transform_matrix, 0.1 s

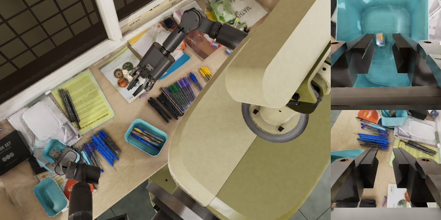R 448 -62 269, 21 69 -69, 98 -11 18, 19. L 574 312 54, 50 4 -86, 8 -100 0, 23. Base. Camera 104 186 1287, 19 -24 -95, -79 -61 0
right matrix: -0.051 0.977 0.206 0.448 0.712 -0.109 0.694 -0.062 0.700 0.182 -0.690 0.269; gripper: 0.019
left matrix: 0.861 0.077 0.502 0.574 0.066 -0.997 0.040 0.312 0.504 -0.001 -0.864 0.054; gripper: 0.023
base: 0.000 0.000 0.000

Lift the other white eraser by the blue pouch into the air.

right matrix: -0.052 0.977 0.207 0.448 0.712 -0.109 0.694 -0.062 0.701 0.184 -0.689 0.269; gripper: 0.021
left matrix: 0.858 0.078 0.508 0.579 0.068 -0.997 0.038 0.310 0.509 0.002 -0.861 0.062; gripper: 0.024
